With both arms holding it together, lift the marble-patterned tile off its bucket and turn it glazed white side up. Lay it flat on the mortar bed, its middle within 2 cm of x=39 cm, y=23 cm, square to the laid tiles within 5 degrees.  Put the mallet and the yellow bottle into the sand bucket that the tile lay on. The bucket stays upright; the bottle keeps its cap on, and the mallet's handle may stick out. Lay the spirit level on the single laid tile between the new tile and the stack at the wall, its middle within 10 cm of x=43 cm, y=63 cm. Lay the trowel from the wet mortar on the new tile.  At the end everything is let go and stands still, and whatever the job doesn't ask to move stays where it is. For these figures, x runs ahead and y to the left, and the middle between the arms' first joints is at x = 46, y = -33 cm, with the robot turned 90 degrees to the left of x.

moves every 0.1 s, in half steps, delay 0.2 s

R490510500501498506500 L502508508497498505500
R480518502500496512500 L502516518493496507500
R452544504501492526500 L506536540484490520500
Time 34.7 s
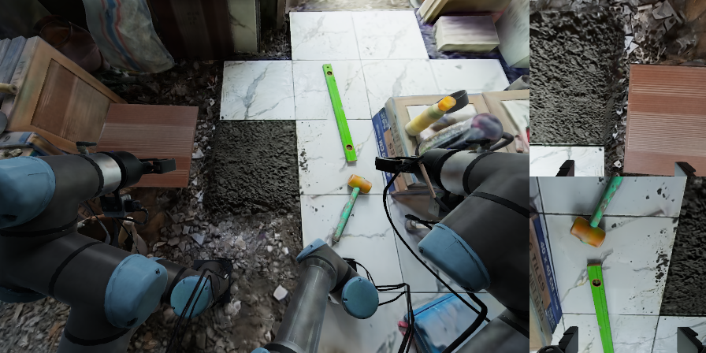C573 R580621297498588547400499497087 L422623297499589546400499500088

R426566507502488540500 L508554560475486529500
R391594508504484560500 L513576583468480543500
R363618509505480576500 L516592601462474555500
R343634511506478591500 L519604613460472565465
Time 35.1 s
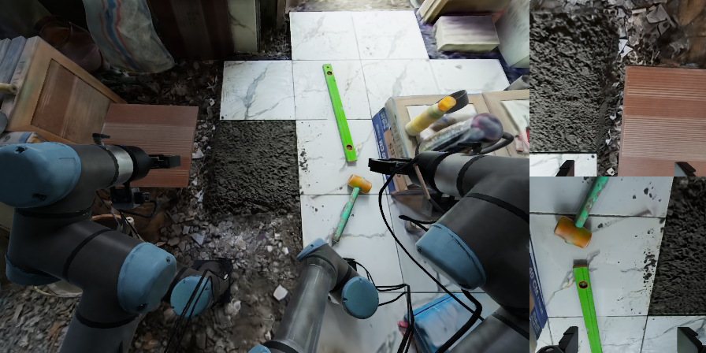C573 R575626297488587547401490494087 L422627301492591540400492497088

R329642512508478600500 L522608618461470571465
R327642512507478607465 L522610620462472575465
R327642512508480609465 L522610620464472577490
R333634509508484609465 L522612618469474578477
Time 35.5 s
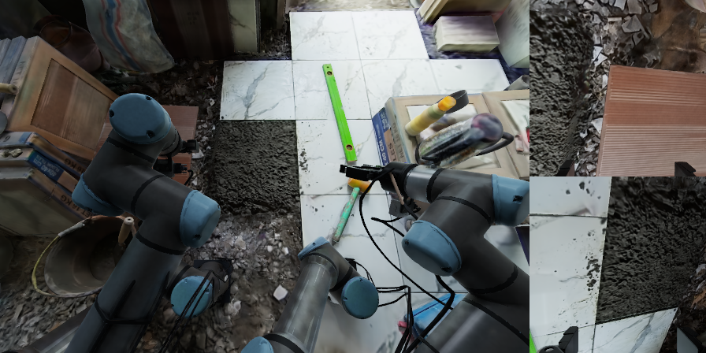C573 R557642299455576546411457485087 L424639314465591522406467489082

R336628508505488607490 L522612618471476577491
R335622503502496604475 L521614616473478577500
R334616499500500600490 L521616616473480577500
R325612490494506593500 L519618616475482577500
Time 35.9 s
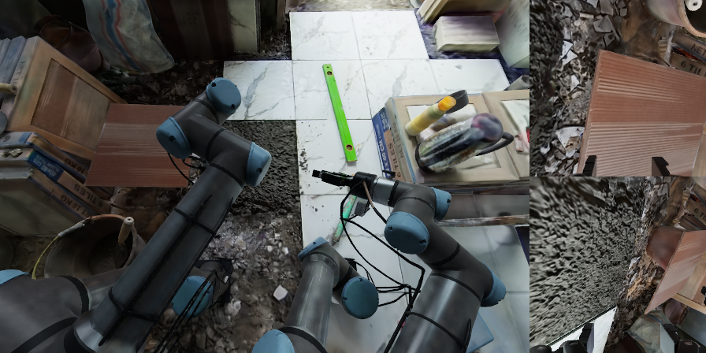C573 R536659300422546543441423477057 L426653328436577504423437486053

R316608486489510586500 L517620617475484577500
R303602483484512571500 L513622618477486576500
R294598482479510557500 L510624618477486576500
R287590484476506542500 L500626620477490578500
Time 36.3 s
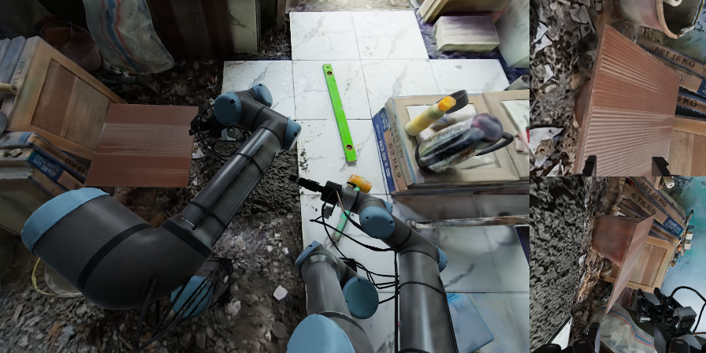C573 R515672300410512543476406477052 L428666342416553490448415489053

R279584485475500529500 L490628622477492578500
R273572489475494519500 L478618615480496573500
R271560495476492515500 L468610606481498567500
R267548496478490513500 L468586584484502554500
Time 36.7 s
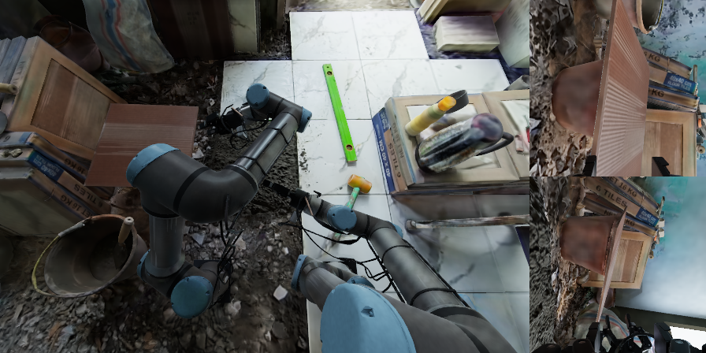C573 R490682298411497545496401487052 L429681356404522482479402496053

R263540499478488511500 L468568566488502541500
R262532495480488510500 L478544541493502526500
R262524493482488510500 L485528526495502515500
R282520489485490509500 L491516514498502509500
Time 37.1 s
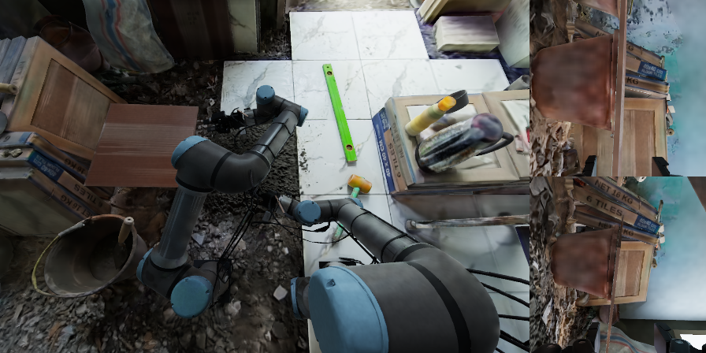C573 R462688298409496541502400496052 L425691367402497481503400502053

R301514485489492508500 L495508507
R342512485493494506500 L497506505
R379508486496496503500 L498504502
R420506490
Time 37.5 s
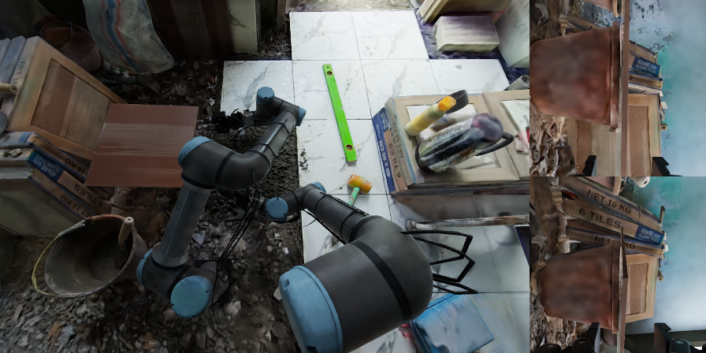C573 R436691297407495538506400503052 L424694369402492482508400504053

R452504493
R475502497
R487502498
R494500501
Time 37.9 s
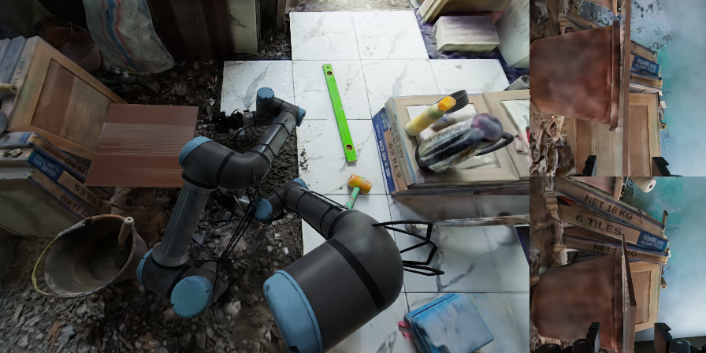C573 R425691296407495536507400504052 L424694369402491482508400504053

hold
hold
R504500501
R504500501
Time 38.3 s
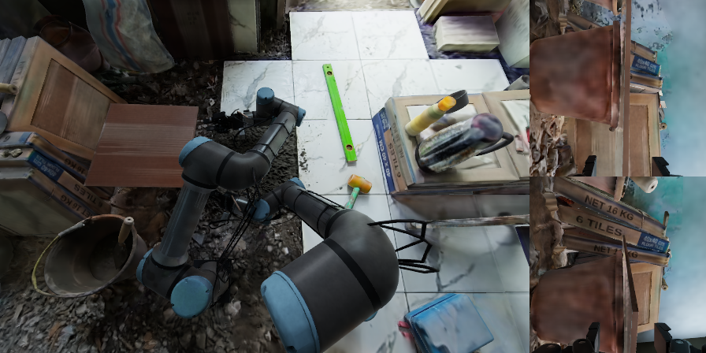C573 R423692296407495536507400504052 L424694370402491482508400504053

R504500501 L487496498
L477494497
R493498504 L445490493498498498500
R479494508 L419486492
R451488522498500500500 L402484489496498499500
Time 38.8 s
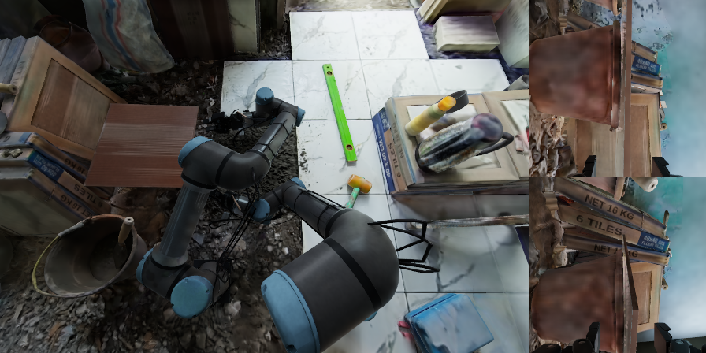C573 R423692296407495536507400504052 L423694369402491482508400504053

R424482536 L394484489
R409482543494500501500 L400484488
R401480544 L408486488
R404484542 L422488487
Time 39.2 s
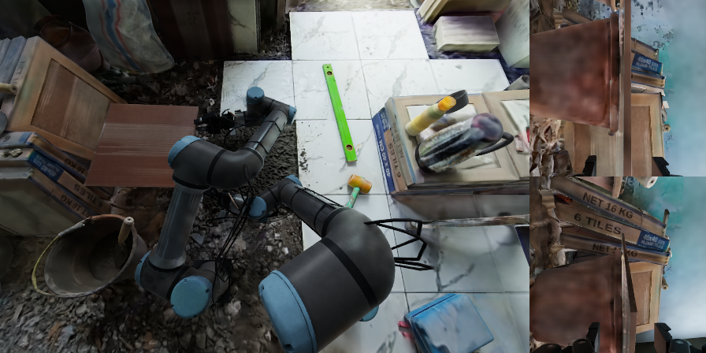C573 R419690298407495536507400504052 L412693368402491481508400506053

R411486536 L434492489
R424492530 L454494493
R435494523 L471496496
R454496515500500500460 L485496497500500500460
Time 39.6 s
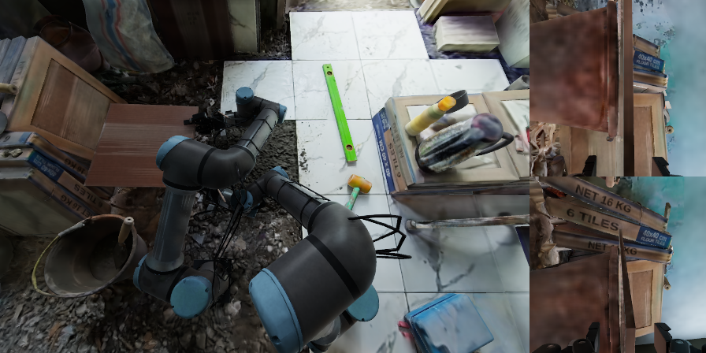C573 R408688303407495536508400506052 L402692367402491481508400506053

R471498510500500500460 L494496499500500500460
R485500505500500500460 L498498500500500500460
R492500502 L502498502
R496502499500500500460 L502498502500500500460
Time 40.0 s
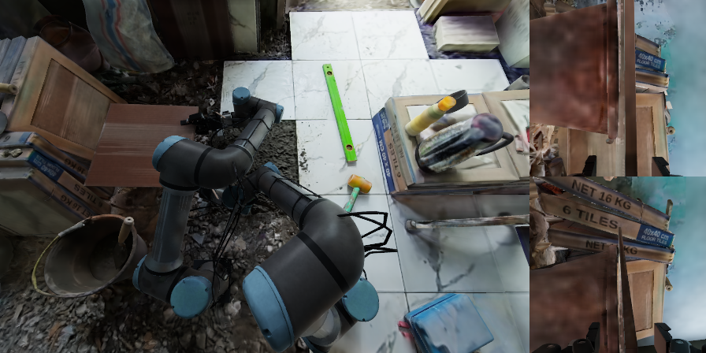C573 R402688306407495536508400506047 L400692366402491481508401507047

R498502498500500500472 L504498501500500500473
R498502498500500500486 L504498501500500500486
R498500498500500500487 L504500501500500500487
R498498498500500502491 L504498501500500502491
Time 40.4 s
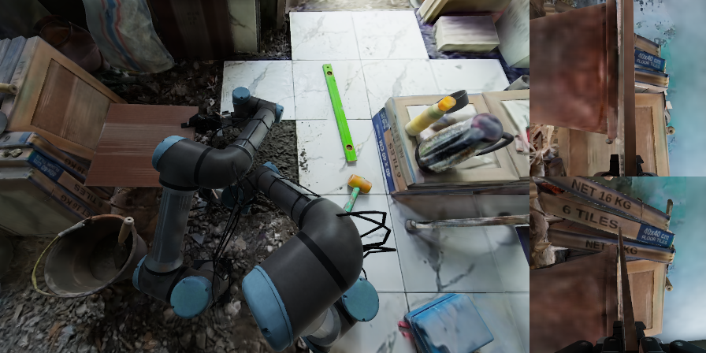C573 R402688306407495536508400506011 L400691366402491481508401507011

R498498498499500504491 L502496502501500504491
R500490498500500508491 L502490502502500508491
R500484498500500510491 L502484500500502512491
R510468490506502507491 L515456491506502507491
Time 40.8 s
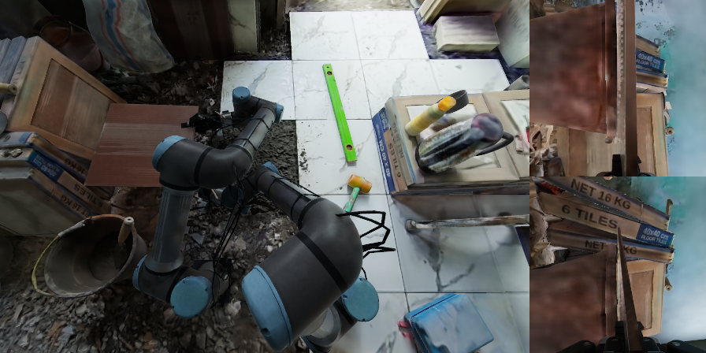C573 R402687306407494537508401506009 L400691366402491481508401506009

R518452480511504502490 L527432482509504502491
R532444467519506494490 L547406470517508494490
R542438457528510488490 L563384459526510487490
R551442451533510481490 L573372449533512481490
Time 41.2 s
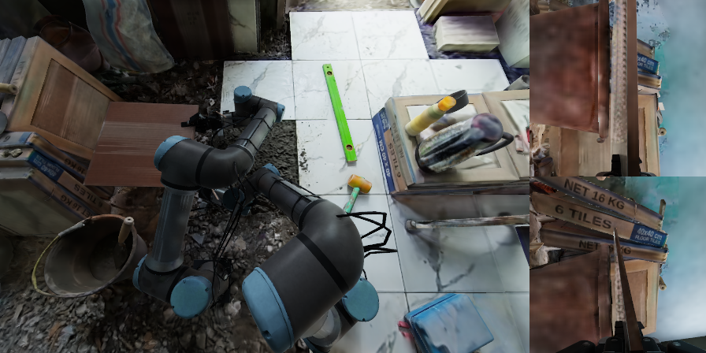C573 R403685305408492537511401505010 L401687366402488481511401504010

R557444448538512478490 L580366443536514476490
R553438451538510474490 L572358443536512474490
R550430455538510474490 L564354444536512474490
R541418461533508473490 L551346449533510473490
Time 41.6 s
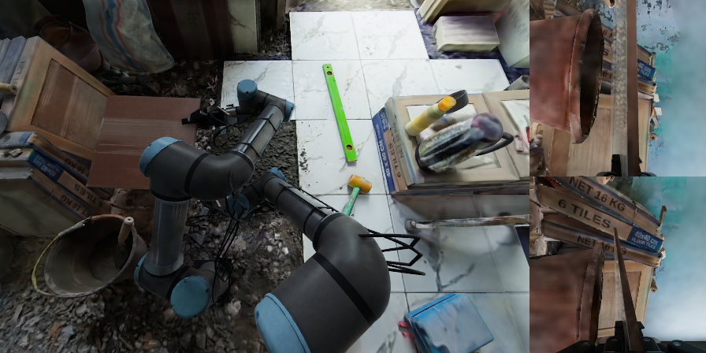C573 R408678300409493540504400492010 L410673360401497485504401491010

R536406466531508473490 L540342453531508473490
R529406472528506476490 L529350460527506474490
R524408475524504479490 L523358463524506477490
R516424478519502484490 L514386471519506482490
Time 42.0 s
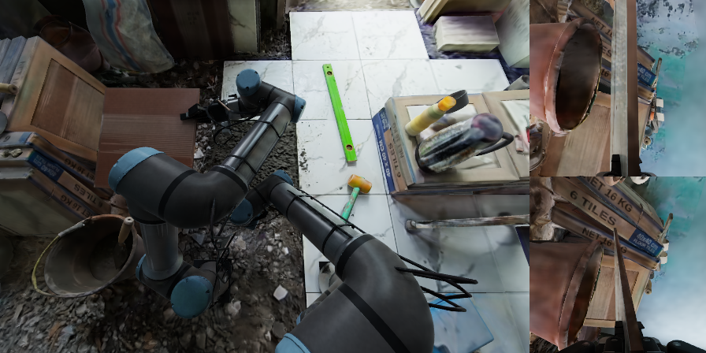C573 R414669296410497543492403477010 L416655354401510489493403477010

R511440484516502487490 L510412478514504487490
R505458487511500492490 L507442484509504492490
R502474491507500494490 L504466491505502495490
R501484494 L503480495
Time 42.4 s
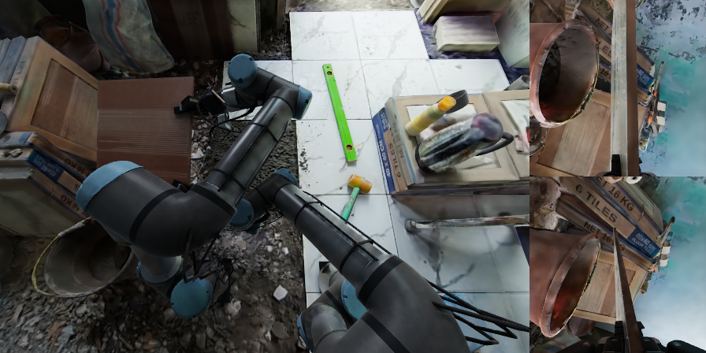C573 R416661294411501545484406469010 L418640350402519492484406469010

R499490496 L502490498
R499492496 L502494500
R499492496 L502496500
R499494496 L502496500
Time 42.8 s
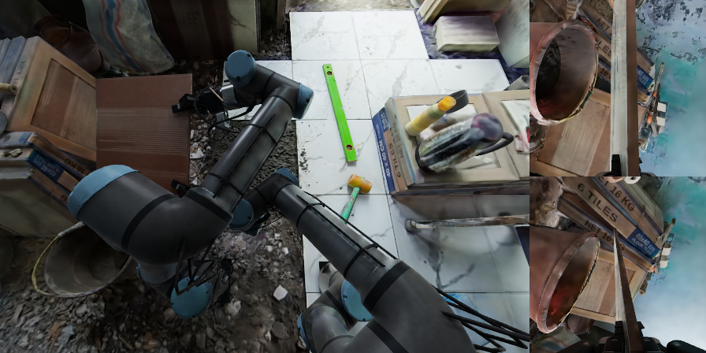C573 R417659293411501545482407468009 L418637349402521493483407467010

R497494496
R499488496 L502486498
R501482494504500497490 L503478495504502497490
R506464489509500492490 L505450485509502492490
R511448484514502489490 L507424476512504487490
R520426469520504480490 L512390457520506480490
R528410458527504472490 L516362440525506473490
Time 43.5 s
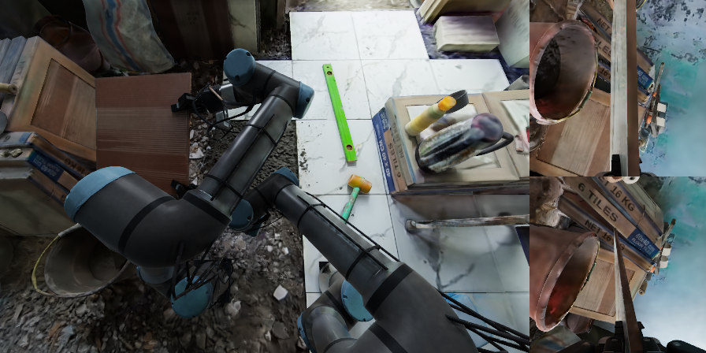C573 R417657292411502545481408466009 L419635348403522494481408466011

R543406438531506463490 L521348412531508463490
R555406420534506456490 L527344391534508456490
R577418397534506448490 L536360364534508448490
R594432377534506444490 L544378342533508442490
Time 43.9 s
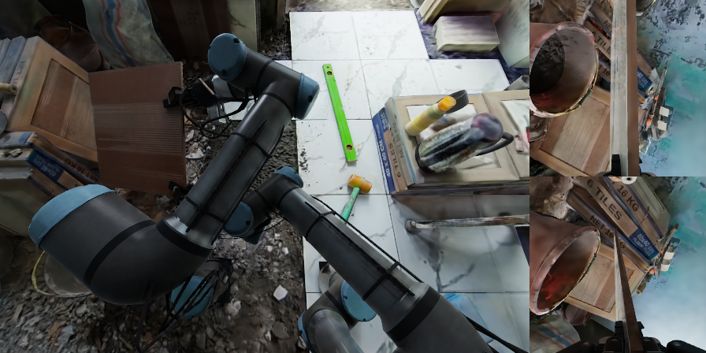C573 R420648288412507548470414458009 L421620342406533498471414457011

R615446363531502439490 L550406333530506437490
R500500500500500500490 L500500500500500500490
R500500500500500500491 L500500500500500500489
R479508527494500511491 L491514524496500509488
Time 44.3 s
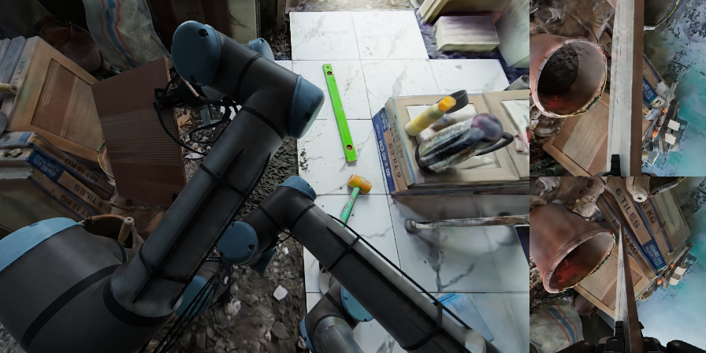C573 R430640276417519552451429449009 L424609329412547504458425450012

R486504523498500511491 L489516529494500511489
R496498513 L490510520495500507490
R501496506 L491506514
R502496502 L494502511
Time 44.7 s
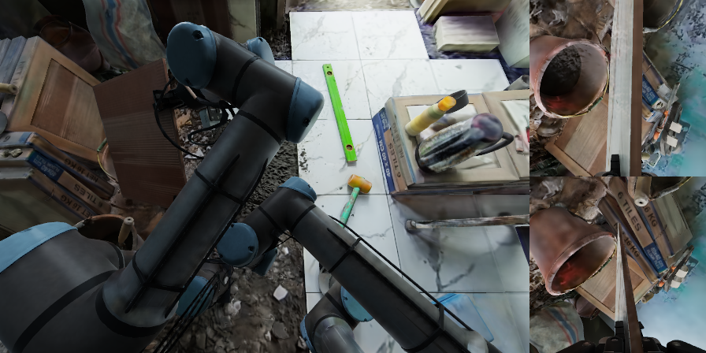C573 R429641276416519552453428450009 L424609330412547504458425450012

R502496500 L496500509
R502494498 L497500507
R502494498 L499500506
R500496498 L499500506
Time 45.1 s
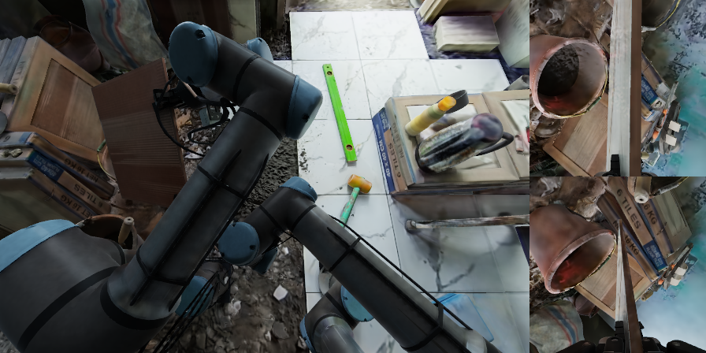C573 R429641277416518552453428449009 L423609331411546503459424450012

R500496498 L499500506
R500496498 L499500506
R500496498 L499500504
R500496498 L499500504
R500496498 L499498504
L499498504
L499498504
L499500504
R501496494500500498491 L502496500
R504494491502500498491 L503492495502502498490
R512492479505500493491 L508484480507502493490
R520488469508502490491 L513476465510504488490
R531486453511502484491 L519468443514504481490
R543486440514502479491 L526462427516506476490
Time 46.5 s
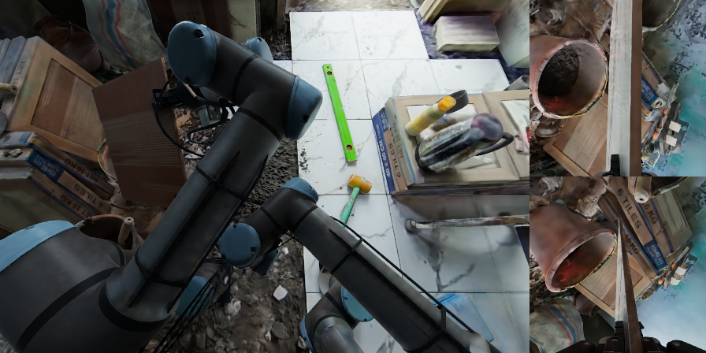C573 R430640276417518552452428449009 L423609330412547503458424450012

R557484427515502473491 L533460412518506470490
R567484419516502470490 L538460403518506466490
R576484413514502467490 L541466398517506462490
R584482412511500465490 L543472398516504458490
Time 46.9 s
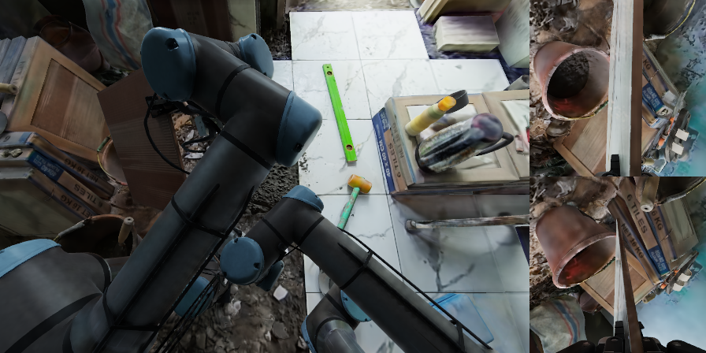C573 R435638270419522554446435446009 L426604322417555508450432446012

R593482414509498462490 L543482401512502457490
R601482416504496458490 L545492407507498454490
R609478425499492455490 L545504420501494453490
R614474430494490452490 L545514430496492452490
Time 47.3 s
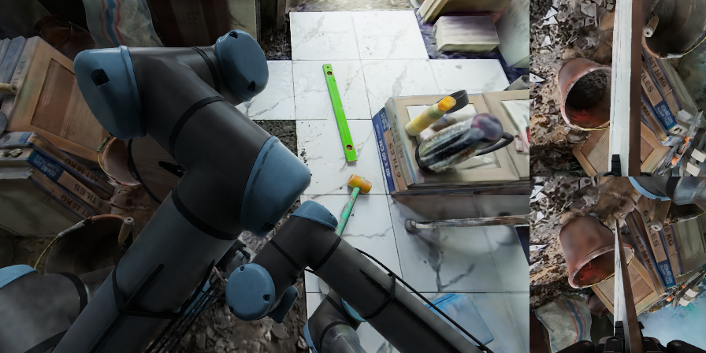C573 R445636260423531556437447443009 L431601310427567513439445443010

R619472443490486451490 L544524444492488451490
R620468456488484449490 L544530456488486449490
R617464472484482450491 L542538473485484448490
R613460485482482451491 L540542486481482449490
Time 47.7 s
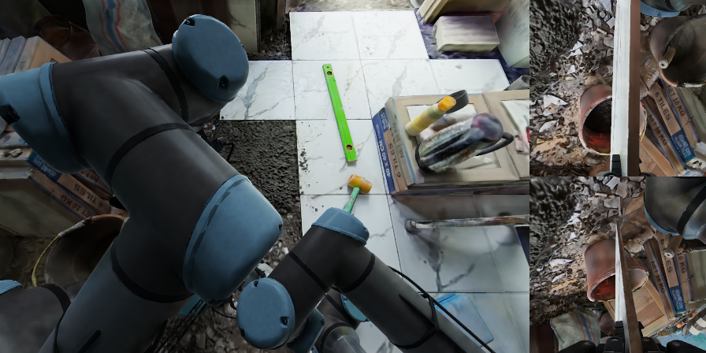C573 R458634251429547552430459441009 L436602301441580511431458441010

R609456505480480449491 L537548503481482447490
R604452522479480447491 L536552515479480445491
R599446545478478443491 L531558534480478441491
R595444567480476439491 L530564549479478435491
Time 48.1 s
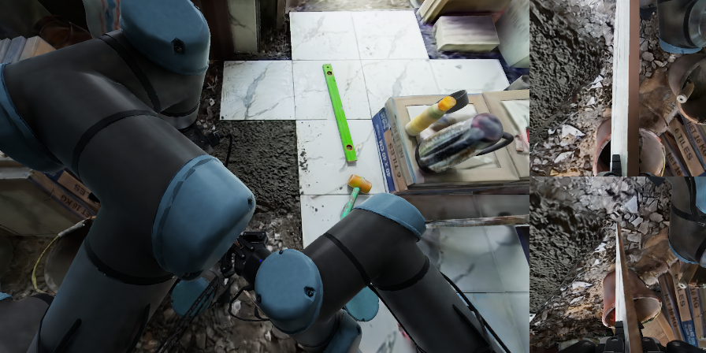C573 R472630249437565543427470439009 L440607298460591501428469438010

R588442592484476432491 L528568566483476428491
R582442614489474427491 L524572581489476423491
R573452628499474425491 L522572587501476422491
R565464638509472425491 L521570592509474421491
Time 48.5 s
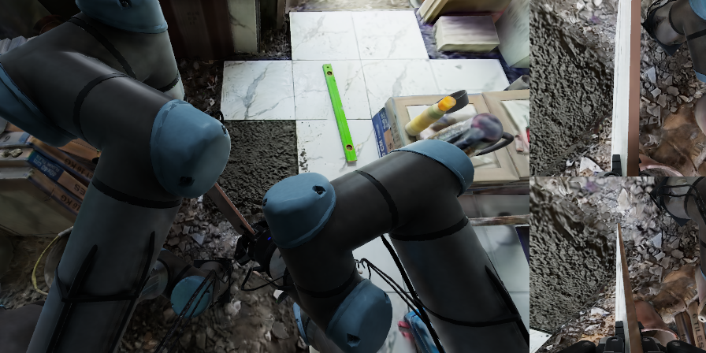C573 R484624256453583532427484434009 L443614303485598491428482433009

R559484633521472431491 L522562587522474428491
R554500626530472437491 L523556583530474435491
R553518614538472447491 L525550573538476445491
R555530603542474455491 L527542562544476454491
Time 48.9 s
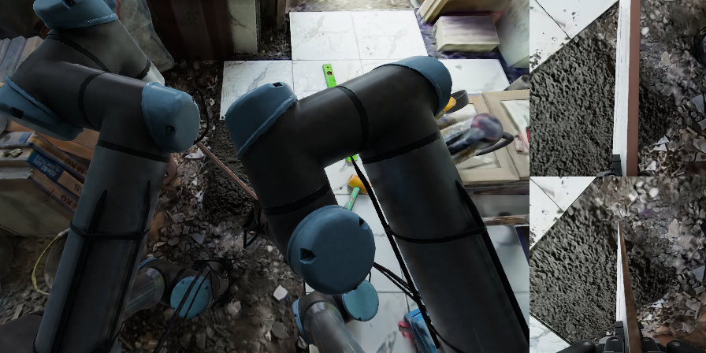C573 R492620272477593530433508426009 L446623314517598493434506426009

R560542594546474466491 L531536551546476464491
R562552587545474472491 L533534544547474472491
R570560586547474480491 L540530539549474480491
R574566585548472486491 L544530534550472484491
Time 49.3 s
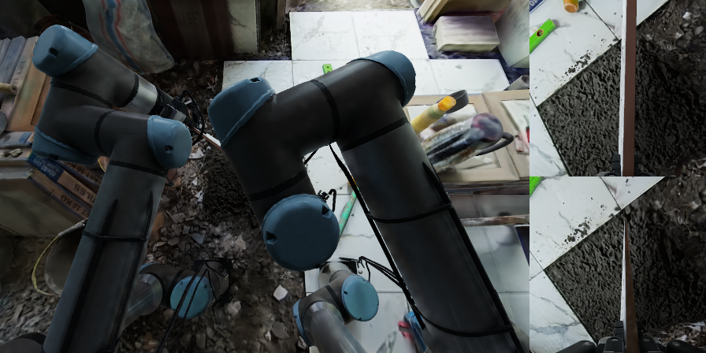C573 R499623284491590543446532422009 L449629322536593512445531422009

R581574590549470492491 L549532531549470490491
R584582593548468496491 L553532530550470494491
R585588599549466498491 L555536528549468498491
R586592605547464501491 L558538527549466500491
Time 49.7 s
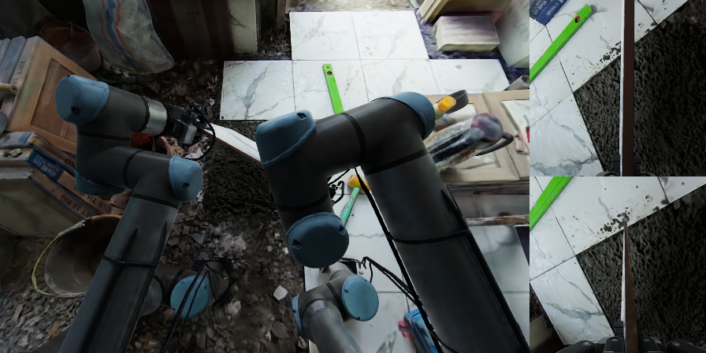C573 R508631295491580559458550425009 L453634327539586534457550425009

R586594611547462503491 L558546525547464501491
R583596618546460503491 L558550523545462501491
R573596620543458502490 L553562520542458498491
R565594620540456498490 L546572515540458494491
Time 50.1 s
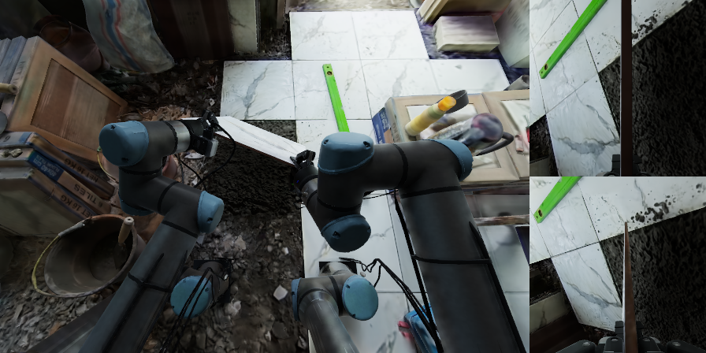C573 R518643307481568571468564430009 L459639330531577555466563430010

R544584605535456489490 L530584506534460487490
R526574591531458483490 L516594497531462480490
R507556566522466477490 L500590490524470475490
R491540547518472476490 L489584486517476472490
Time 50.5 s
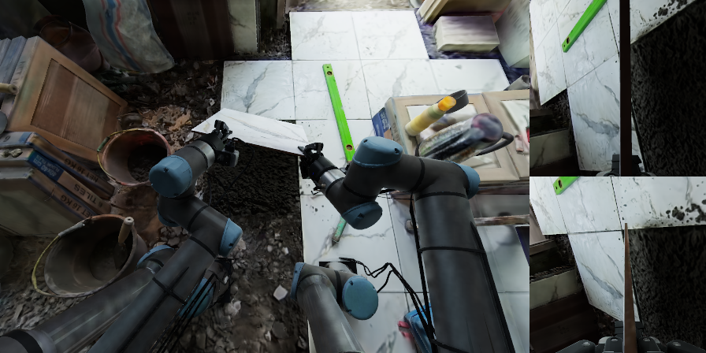C573 R526654321468556576480575437009 L464649333520567572479574437010

R485526527512482479490 L485564485511484475490
R483516516507488482490 L485548487508488480490
R485506509504492487490 L490530492505494487490
R491502506502496491490 L495514495504496491490
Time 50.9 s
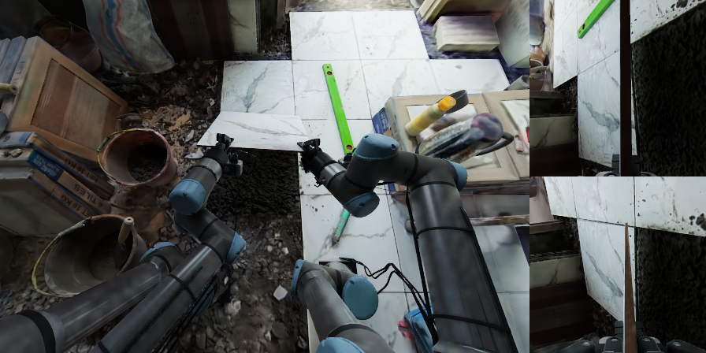C573 R526660328464553577495581441009 L463659331518559579493580441010

R495498503503496495490 L498504498503498493490
R496498503
R498498502
R498496502 L502496502
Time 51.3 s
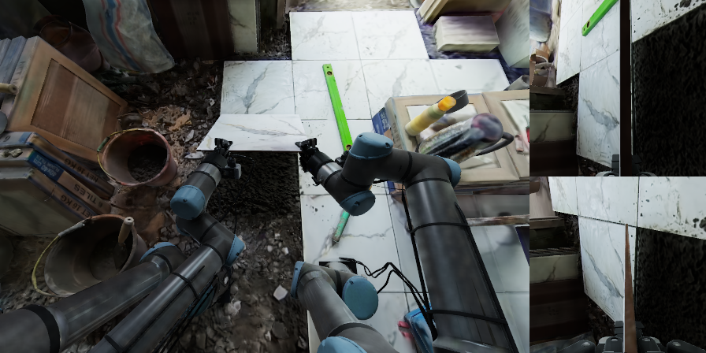C573 R525661328465554576499581442010 L462662330518557580498581442010

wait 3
R497504495 L501502494
R496510489 L500506488
R493526475500500502490 L497520474502500502490
R492538461 L494530460
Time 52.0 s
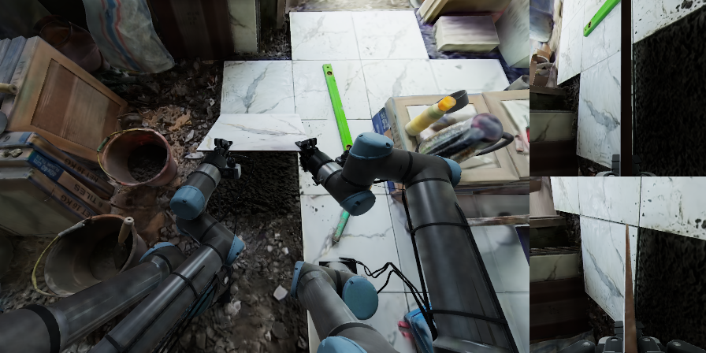C573 R525661329464554576500582443010 L462663330519557580499581442010

R494542458 L496536458
R494544458 L496538458
R494540462 L499536464
R498538468 L500534467
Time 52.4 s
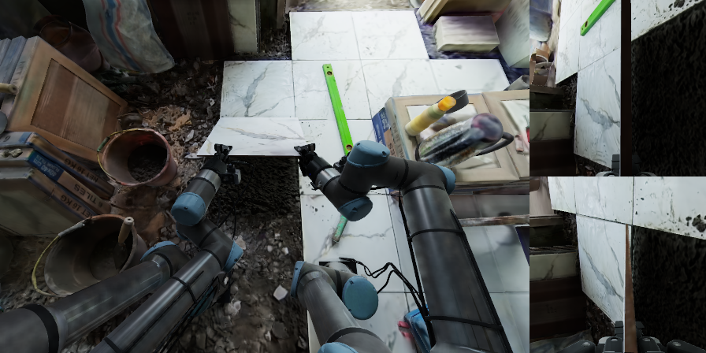C573 R524665325464553577500582443010 L461666326518557580499582442010

R497530474 L499528476
R498524480 L500522482
R499516486 L501516485500500500540
R500512490 L500510490498500502540
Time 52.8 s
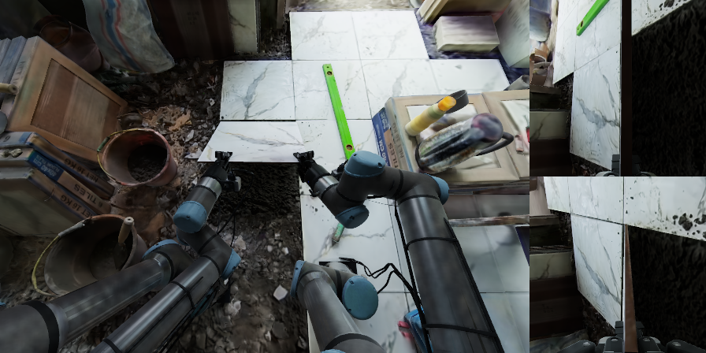C573 R524669321464553577499582443009 L461670322518556580499582443010

R499508494 L501506494498500502540
R499504496 L501502496498500502540
L498502492496500501540
L498500490494500501528
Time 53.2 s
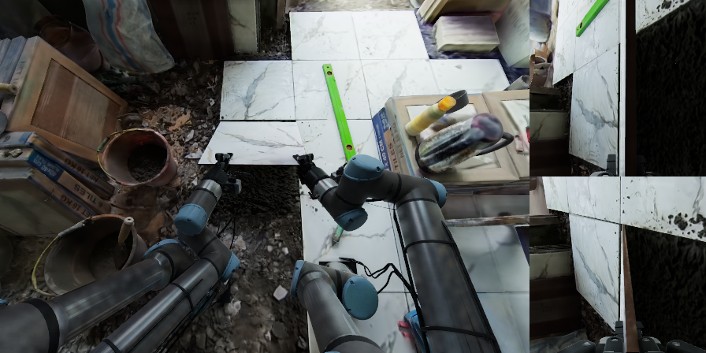C573 R524671320464553577499582443009 L461671321518556581499582443025

L498492480488500500513
L500484471484500501511
L500476459472500502505
L500472451464500501500
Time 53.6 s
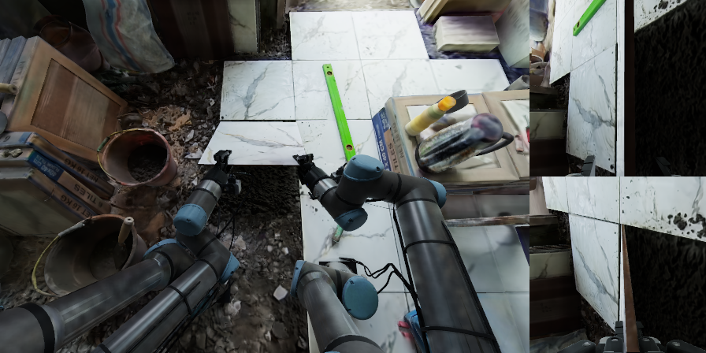C573 R524671320464553577499582443009 L461671320518558579498581441057

R500512492 L500466439449500500500
R501524484 L498460431441500500500
R500546471 L495446425431498500500
R500564461 L494434422423498501500
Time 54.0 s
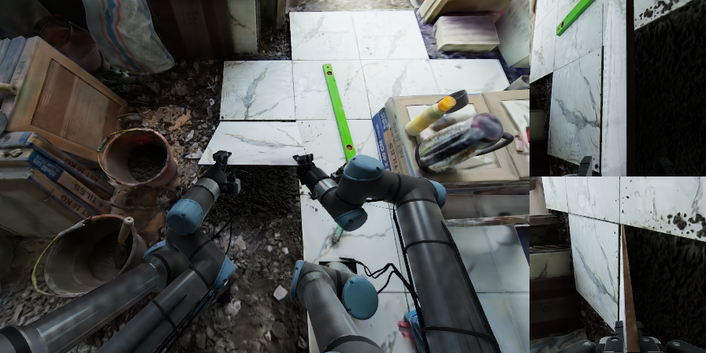C573 R524671319464553577499582443009 L462667315518569570498572430061

R501576455 L491398426420498500500
R500588449 L489366433418498500500
R500594449498500502490 L448360425423490491500
R500598451498500502487 L407364415428484486500
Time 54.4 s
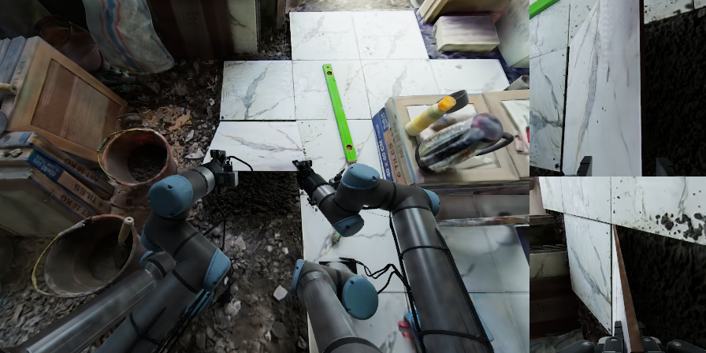C573 R524678315464553577500582443011 L461660307518587547498548412061

R501600455498500500485 L360402404443474479500
R502602457498500500483 L328440396456466476500
R502598461498502498523 L307474392469462480500
R505592462497506496520 L296498390478460482500
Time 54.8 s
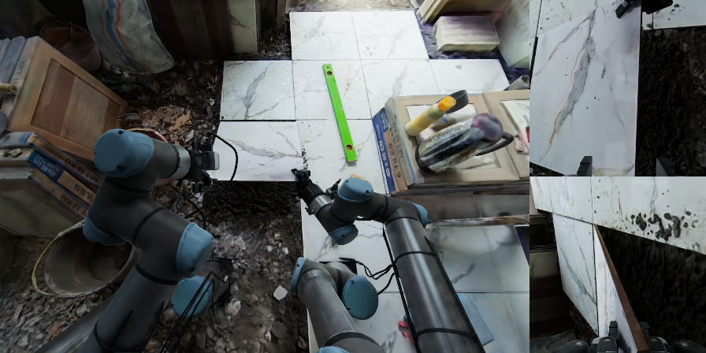C573 R524689310464553577499582443020 L452644297520596520505520402061

R509578465496514493518 L294516388485458487500
R514566469496520489516 L292528387487456488500
R519556472495526485515 L293540383490456492500
R520548476494530483511 L293546383492454491500
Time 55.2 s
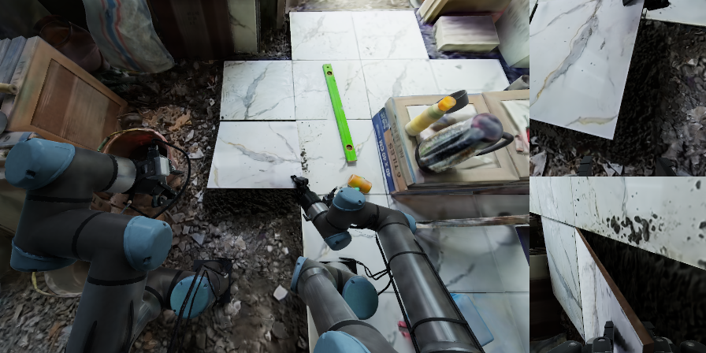C573 R524700305466554577499582443028 L428642285525596514522508403061

R520544476494532481500 L294552380494454493500
R518542476494532481500 L296554378494454493500
R515542474494532481500 L297558376496454493500
R513540475496530482500 L299558375496454493500
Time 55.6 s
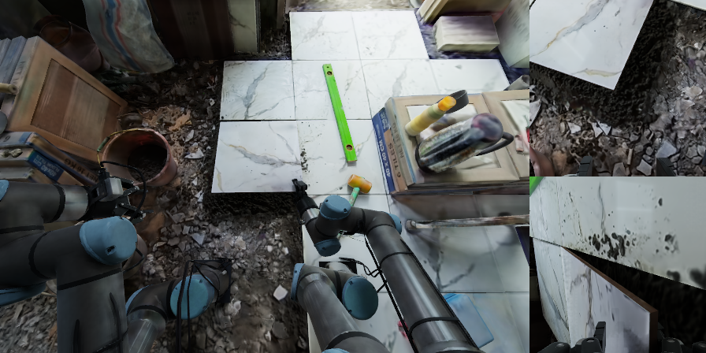C573 R526706302479558579498580441042 L402647272525596516540505409061

R500500500500500500500 L500500500500500500500
R500500500500500500500 L500500500500500500500
R499496504 L537488523500508502500
R498498502 L532490516500506502500
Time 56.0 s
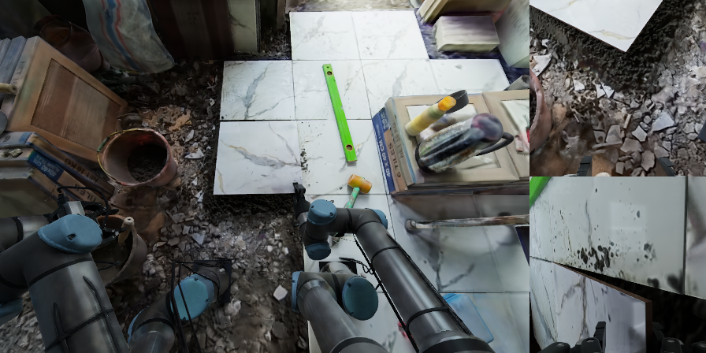C573 R527710300488560579497579439042 L383653260524595518554502416061

R500502500 L518496507
R502504500 L509500502
R502506500 L504502499
R502508500
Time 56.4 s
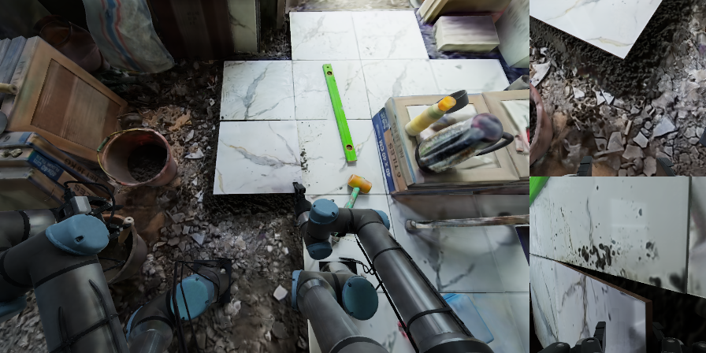C573 R527709300486560579497579439042 L387651263524595518552503414061

R502508500
R502510500
R502510500
R502510500
